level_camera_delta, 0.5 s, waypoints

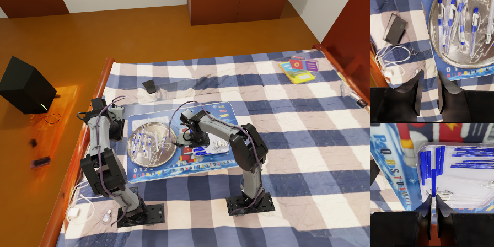R 81 916 441, 1 100 -2, -16 2 99, 6. L -338 839 442, 4 95 30, 100 -1 -9, 24. Camera 981, -2 85 53, 100 2 0

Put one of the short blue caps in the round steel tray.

R304501468532489507494 L500500500500500500500
